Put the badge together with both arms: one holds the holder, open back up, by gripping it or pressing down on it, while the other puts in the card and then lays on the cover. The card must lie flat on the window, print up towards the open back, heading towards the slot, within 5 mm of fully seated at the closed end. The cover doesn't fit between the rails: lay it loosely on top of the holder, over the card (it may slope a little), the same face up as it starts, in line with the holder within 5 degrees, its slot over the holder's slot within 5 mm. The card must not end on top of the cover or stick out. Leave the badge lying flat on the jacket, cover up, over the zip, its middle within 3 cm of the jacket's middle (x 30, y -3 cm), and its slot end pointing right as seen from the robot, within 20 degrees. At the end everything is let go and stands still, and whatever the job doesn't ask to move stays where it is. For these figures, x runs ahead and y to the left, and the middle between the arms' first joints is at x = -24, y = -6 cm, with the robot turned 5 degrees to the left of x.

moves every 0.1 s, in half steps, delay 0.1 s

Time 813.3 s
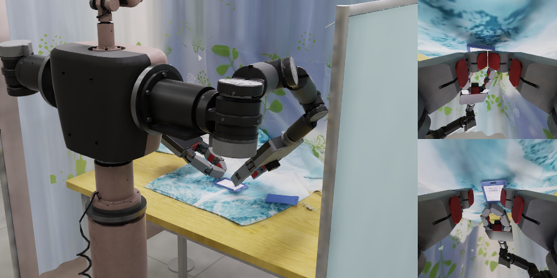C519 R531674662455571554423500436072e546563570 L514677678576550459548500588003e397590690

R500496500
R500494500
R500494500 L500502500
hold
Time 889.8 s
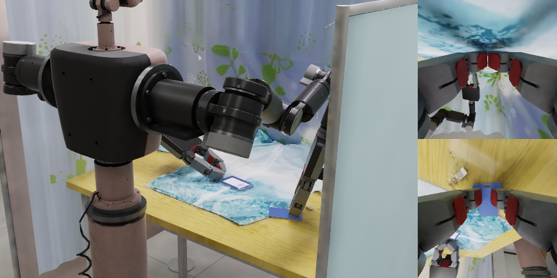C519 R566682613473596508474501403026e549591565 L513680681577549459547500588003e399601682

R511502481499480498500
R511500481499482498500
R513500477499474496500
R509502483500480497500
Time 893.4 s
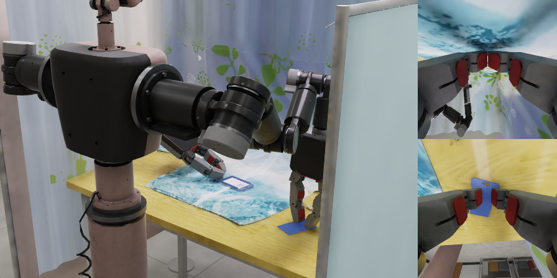C519 R571682595489599491565501424026e548604562 L513680681577549459547500588003e399601682

hold
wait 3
R501502489497496500500
R501502476497490500500
R501500476498490501500
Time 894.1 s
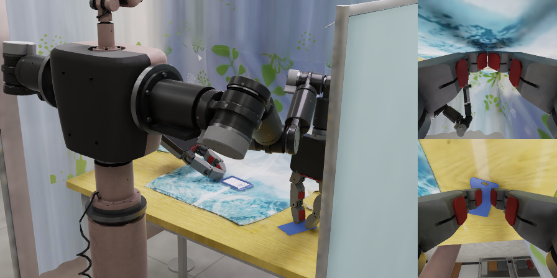C519 R571682594489599490567500426026e549604561 L513680681577549459547500588003e399601682

R495500478497492502500
R490500475495492504500e518508483
R491500482497492502500e521508481
R489500480495494504500
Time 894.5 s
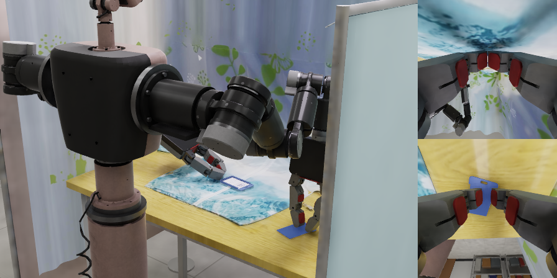C519 R570682589488598487572500431026e550606559 L513680681577549459547500588003e399601682

R485500478494494505500
R486500483495496504500
R486500483495496504500
R483500482495496504500e513504490
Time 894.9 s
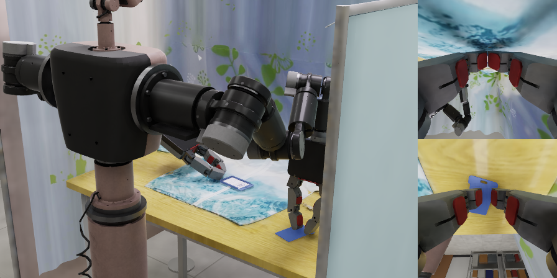C519 R567682585486598483575498433026e552606557 L513680681577549459547500588003e399601682

R485500484495496504500e516502488
R500500500500500500500
R500500500500500500500
R491500495
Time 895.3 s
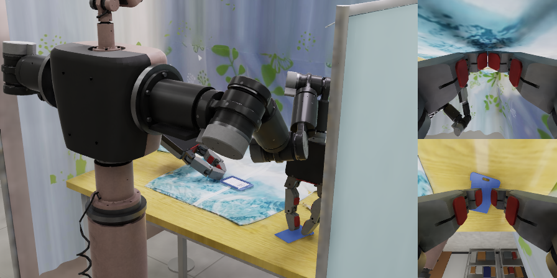C519 R566682584485597481576499435025e553606556 L513680681577549459547500588003e399601682

R501500504
R506500508
hold
hold
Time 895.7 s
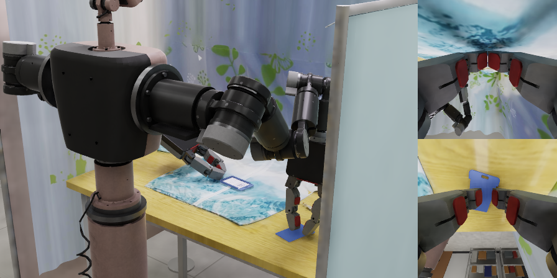C519 R566682584485597481575499434028e554605557 L513680681577549459547500588003e399601682

hold
R499500498500500500505
hold
hold
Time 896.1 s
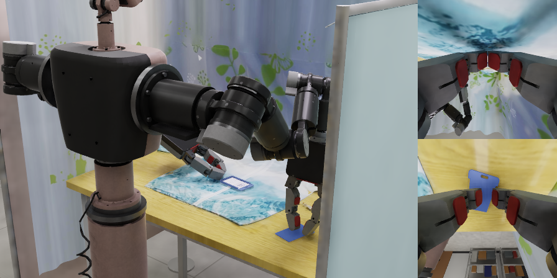C519 R566682584485597481575499434026e554605557 L513680681577549459547500588003e399601682

hold
hold
hold
hold
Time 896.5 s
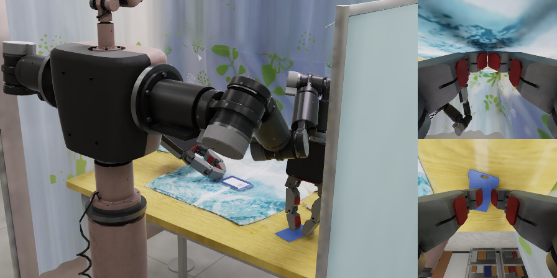C519 R566682584485597481575499434024e554605557 L513680681577549459547500588003e399601682

R500500500500500500505
hold
hold
R500500500500500500505
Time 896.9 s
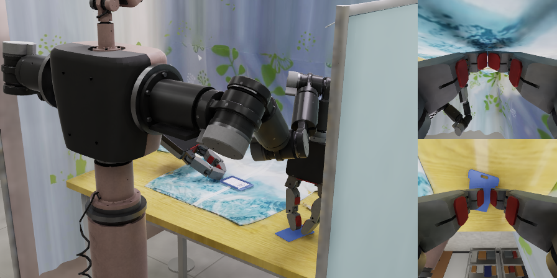C519 R566682584485597481575499434025e554605557 L513680681577549459547500588003e399601682

hold
hold
hold
hold
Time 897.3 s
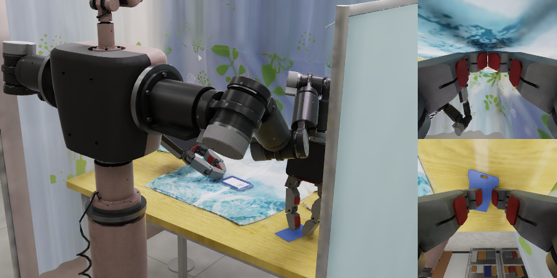C519 R566682584485597481575499434028e554605557 L513680681577549459547500588003e399601682

hold
hold
hold
hold
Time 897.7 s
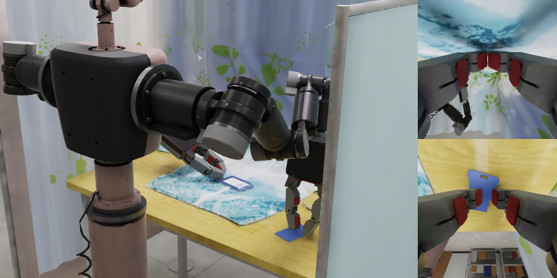C519 R566682584485597481575499434026e554605557 L513680681577549459547500588003e399601682

hold
R500500500500500500506
hold
hold
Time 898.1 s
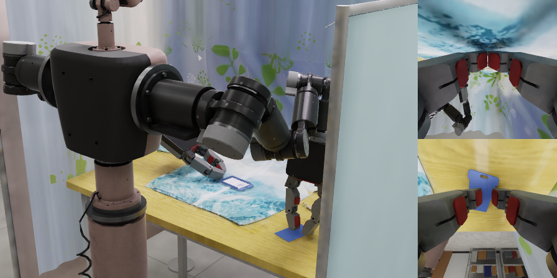C519 R566682584485597481575499434025e554605557 L513680681577549459547500588003e399601682

hold
hold
hold
hold
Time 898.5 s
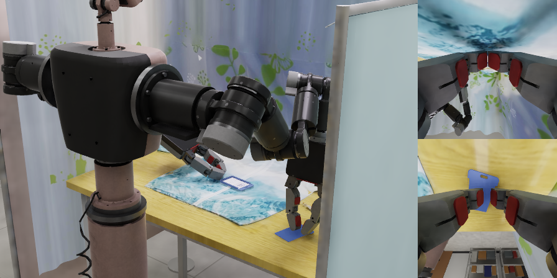C519 R566682584485597481575499434023e554605557 L513680681577549459547500588003e399601682

hold
hold
hold
R500500500500500500505
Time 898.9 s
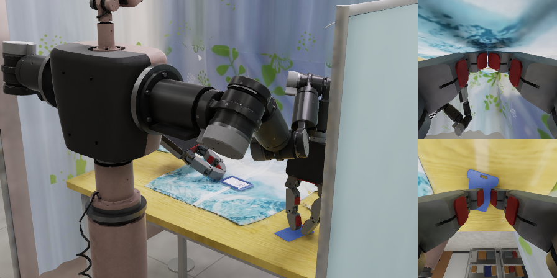C519 R566682584485597481575499434026e554605557 L513680681577549459547500588003e399601682

hold
hold
R500500500500500500505
hold
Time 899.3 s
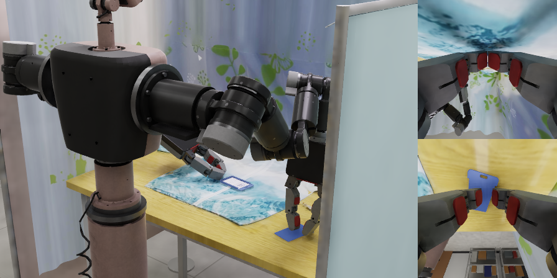C519 R566682584485597481575499434028e554605557 L513680681577549459547500588003e399601682

hold
hold
R500502500
hold
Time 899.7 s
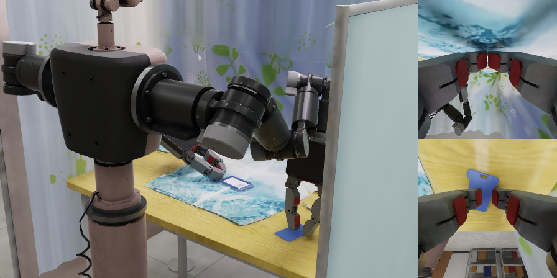C519 R566682584484597481575499434026e554605557 L513680681577549459547500588003e399601682

R501502502
R505502506
R507500509e518484496
R507500512e520480497
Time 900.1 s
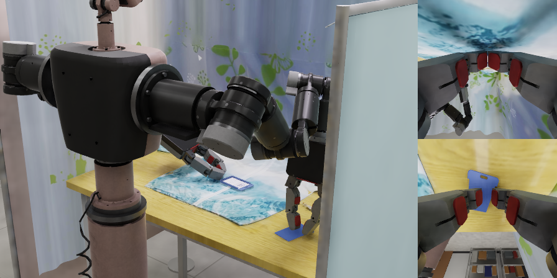C519 R566682585484597481575499434026e554604557 L513680681577549459547500588003e399601682

R509500508
R509500508
R506500508
R505500506
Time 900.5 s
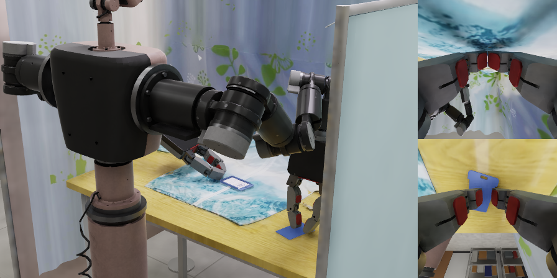C519 R567682587484597481575500434026e557601557 L513680681577549459547500588003e399601682

R505502506
R504502505
hold
Re509496495
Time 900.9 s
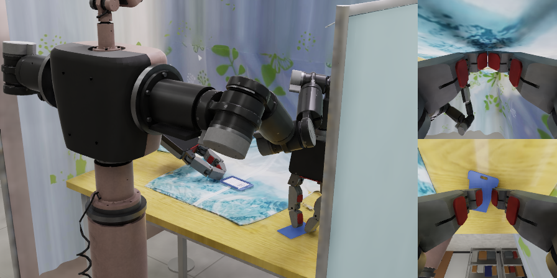C519 R568682588484597481575499434026e557599558 L513680681577549459547500588003e399601682

R500494500e511492494
R502490499
R502484503
R504480505
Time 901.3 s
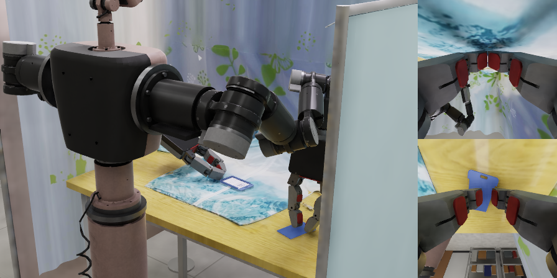C519 R569680588484597481576499435026e558598557 L513680681577549459547500588003e399601682

R502488503
hold
hold
hold
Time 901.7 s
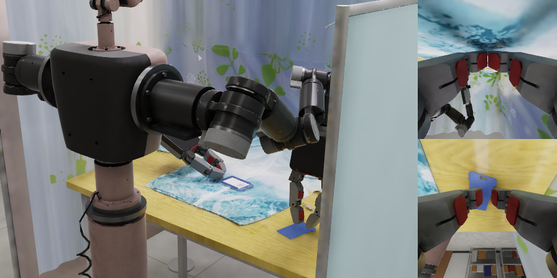C519 R569679589484597481575499434026e558597558 L513680681577549459547500588003e399601682

R501500504e497500502
R507500515503506498500e489504506
R511498527508510494500e480512511
R511498533511514494500e470516514
R506502531509518495500e464514519
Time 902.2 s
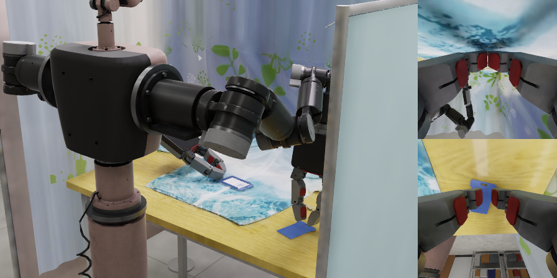C519 R572678593487598485571499430026e556597560 L513680681577549459547500588003e399601682

R502504522506520495500e461512518
R496506511503520498500e461512518
R491510502502520499500e464510516
R489508496500516500500e469508512
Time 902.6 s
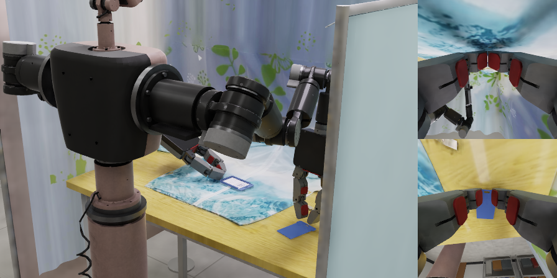C519 R573679596489599491560500420026e548600563 L513680681577549459547500588003e399601682

R490506497500508500500e481504508
R494502499e492500503
hold
hold
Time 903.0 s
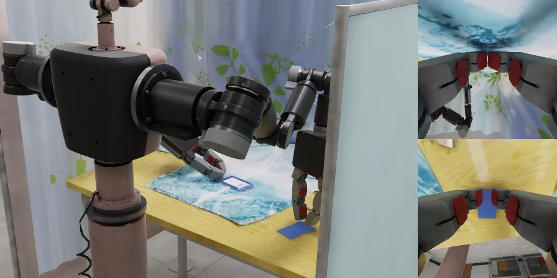C519 R571680595488599492556499417026e544601565 L513680681577549459547500588003e399601682

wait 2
R500502500
R500504500
R500506500
hold
Re515504490
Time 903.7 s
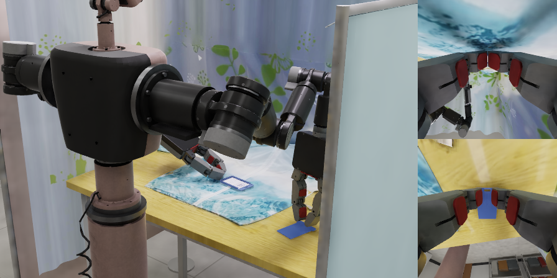C519 R571681595488599492556500417026e545602564 L513680681577549459547500588003e399601682

R500504500e517506489
R503504498
hold
R500502500
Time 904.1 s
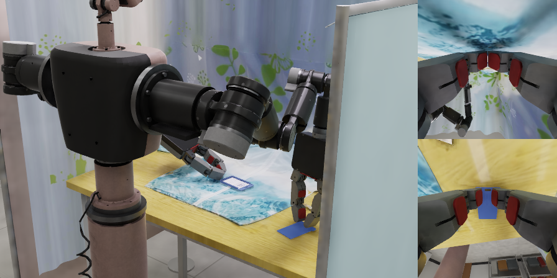C519 R570681595488599491556500417026e546602563 L513680681577549459547500588003e399601682

R500504500
hold
R500502500e512500493
R501502502e514502492
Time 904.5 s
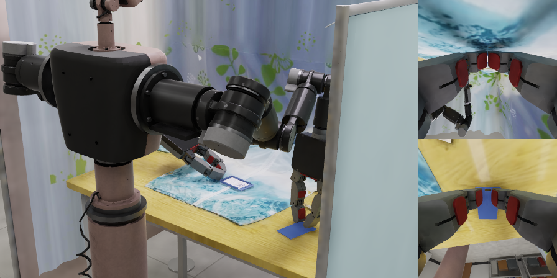C519 R570682595488599492556500417026e546603563 L513680681577549459547500588003e399601682

R503504498
hold
R498504501
R500504503
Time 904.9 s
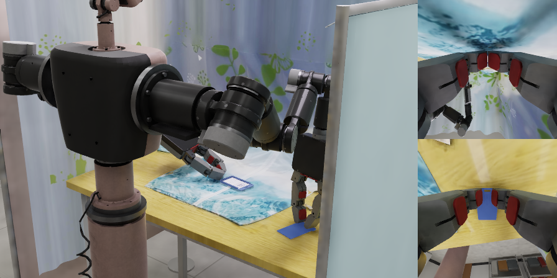C519 R571682595488599491556500417026e547603562 L513680681577549459547500588003e399601682

hold
R500502500
R500500500
hold
hold
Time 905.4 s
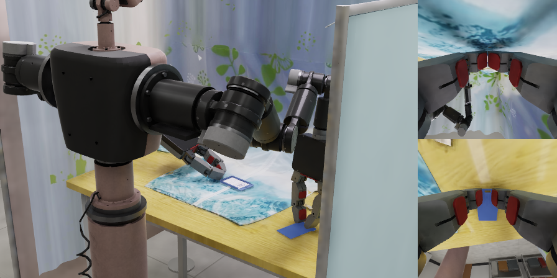C519 R571682596488599492556500417026e547603562 L513680681577549459547500588003e399601682

hold
hold
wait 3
R493500491498498501500
R483500482497496505500
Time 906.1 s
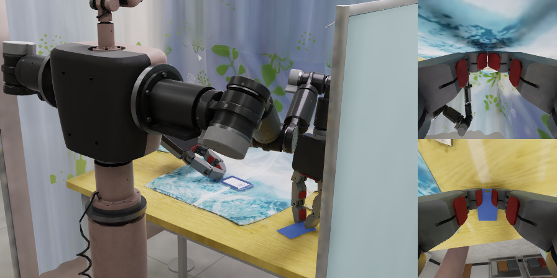C519 R571682595488599492556500417026e547603562 L513680681577549459547500588003e399601682

R486500486497498505500
R486498486498498504500
R482500481497496505500
R486500486495496504500
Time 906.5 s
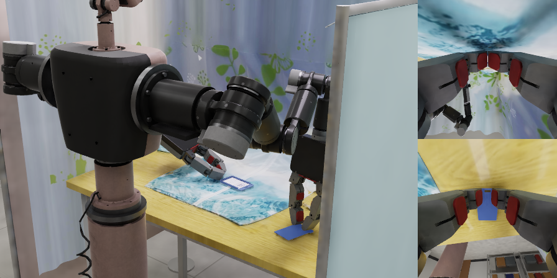C519 R568682592485598489558500418026e547604562 L513680681577549459547500588003e399601682

R487498487497498502500
R483500482498498504500e505510491
R485500484497498505500e510508490
R489500486497496505500
